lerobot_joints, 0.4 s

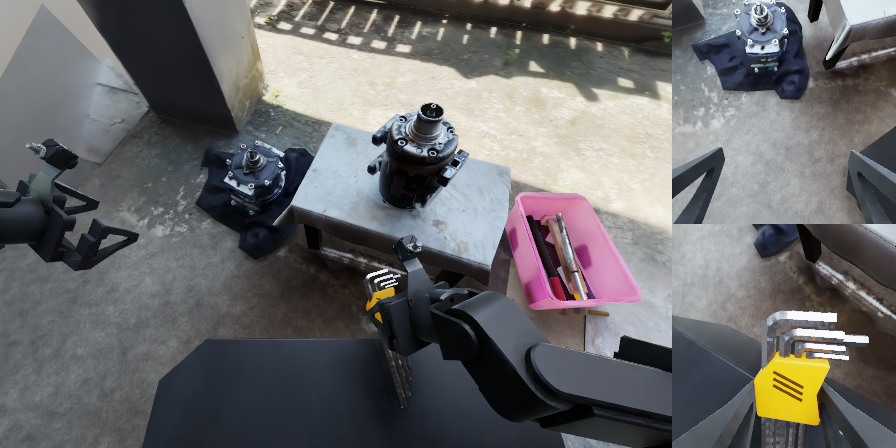R joints -14 34 73 -131 -38 -55 56, 333 -53 318, 31 44 -85, 40 -86 -30, 45. L joints 27 -85 -60 110 69 -7 -26, 452 369 391, 47 -33 -82, -58 -82 0, 99. Torso joints 320. Base. Camera 220 24 783, 50 0 -87, 0 -100 0
{"right_j1.pos": -13.7, "right_j2.pos": 34.3, "right_j3.pos": 72.9, "right_j4.pos": -131.3, "right_j5.pos": -38.4, "right_j6.pos": -54.9, "right_j7.pos": 56.4, "right_grip.pos": 45, "left_j1.pos": 27.5, "left_j2.pos": -84.6, "left_j3.pos": -59.8, "left_j4.pos": 109.6, "left_j5.pos": 69.4, "left_j6.pos": -6.6, "left_j7.pos": -26.3, "left_grip.pos": 99, "t1.pos": 320.1, "forward.pos": 0.0, "left.pos": 0.0, "turn_left.pos": 0.0}

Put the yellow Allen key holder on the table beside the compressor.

{"right_j1.pos": -13.7, "right_j2.pos": 34.3, "right_j3.pos": 72.9, "right_j4.pos": -131.2, "right_j5.pos": -38.4, "right_j6.pos": -54.9, "right_j7.pos": 56.4, "right_grip.pos": 1, "left_j1.pos": 27.5, "left_j2.pos": -84.6, "left_j3.pos": -59.8, "left_j4.pos": 109.6, "left_j5.pos": 69.4, "left_j6.pos": -6.6, "left_j7.pos": -26.3, "left_grip.pos": 100, "t1.pos": 320.1, "forward.pos": -13.0, "left.pos": 13.8, "turn_left.pos": 0.9}
